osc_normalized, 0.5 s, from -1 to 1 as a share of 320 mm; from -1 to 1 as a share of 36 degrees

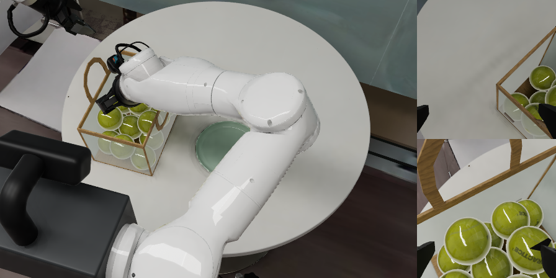R 446 104 218, 32 50 -81, 84 -54 0, 88. L 582 239 307, 42 -42 -81, -71 -70 0, 87. Camera -200 -302 1165, 52 14 -84, 27 -96 1

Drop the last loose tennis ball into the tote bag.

[-0.032, -0.102, 0.074, 0.000, 0.000, 0.000, -0.63, 0.000, 0.000, 0.000, 0.000, 0.000, 0.000, -0.63]
